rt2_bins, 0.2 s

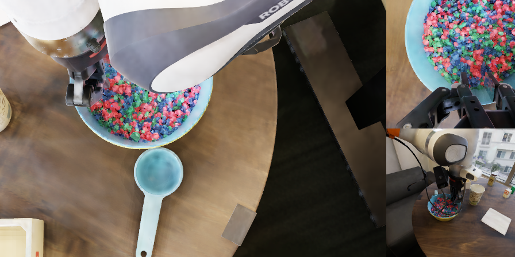R 609 -2 82, -4 5 -100, 41 91 2, 28. Camera 571 235 816, -6 -18 -98, -95 31 0

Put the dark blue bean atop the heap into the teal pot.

0 132 128 126 128 129 127 172
